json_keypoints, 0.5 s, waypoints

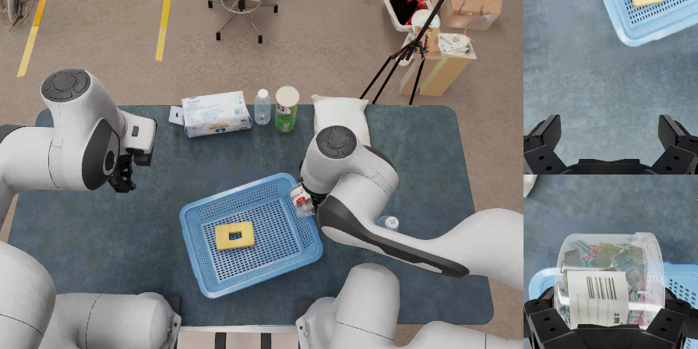R 314 -178 196, 0 0 -100, -94 -34 0, 72. L 330 240 322, -2 0 -100, -100 3 2, 85. Camera 34 -44 1120, 34 -1 -94, 2 -100 2
{"right": {"points": [314.3, -178.1, 316.2, 357.0, -162.6, 196.1, 270.8, -193.6, 196.3]}, "left": {"points": [331.7, 240.1, 442.3, 277.4, 241.4, 323.1, 382.3, 238.4, 321.5]}}

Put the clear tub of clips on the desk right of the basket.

{"right": {"points": [332.2, -270.1, 307.2, 356.4, -261.0, 187.2, 307.7, -278.7, 187.2]}}
